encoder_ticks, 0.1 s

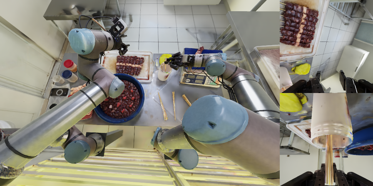R joints 61 -75 105 -88 -27 -125, 592 -211 227, 23 90 -37, -97 24 -1, 19. L joints 54 -89 107 -158 -82 50, 622 56 368, 69 -34 -64, 73 26 64, 44. Camera 166 -49 812, 30 3 -95, 4 -100 -2
2739,1197,3241,1052,1742,624,19,2658,1040,3269,248,1117,2620,44

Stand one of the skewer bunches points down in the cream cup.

2738,1199,3244,1049,1740,622,0,2658,1040,3269,248,1117,2620,44
